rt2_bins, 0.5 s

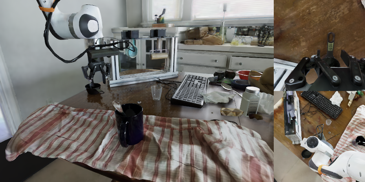R 564 236 71, 0 1 -100, -100 -4 0, 56. Camera 290 -533 337, 51 78 -37, 83 -56 -3

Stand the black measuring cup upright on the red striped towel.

0 128 128 128 128 128 128 87
